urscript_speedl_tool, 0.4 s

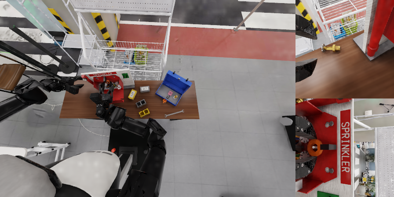R -300 637 292, -11 24 96, 99 0 12, 41. L -557 742 347, 17 86 48, -40 50 -77, 47. Camera 854, 0 97 26, 100 0 0

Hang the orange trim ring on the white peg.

speedl(in_tool([-0.013, 0.001, 0.023, 0.00, -0.01, 0.00]), a=5) # right
rq_move(255) # right
speedl(in_tool([0.000, 0.000, 0.000, 0.00, 0.00, 0.00]), a=5) # left
rq_move(133) # left
